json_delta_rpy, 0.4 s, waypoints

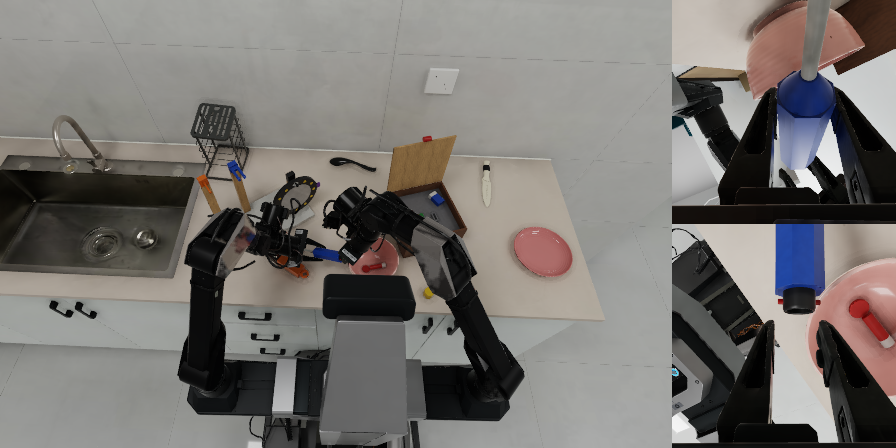R 285 7 160, 1 28 -96, 81 -56 -16, 25. L 328 88 98, 9 -84 -54, 88 -19 43, 29. Camera -172 47 1051, 53 0 -85, 2 -100 2

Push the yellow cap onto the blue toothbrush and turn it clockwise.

{"right": {"position": {"x": -0.6, "y": -10.1, "z": 12.6}, "rotation": {"roll": -0.5, "pitch": 0.0, "yaw": -0.5}, "grip": 0.25}, "left": {"grip": 0.00}}
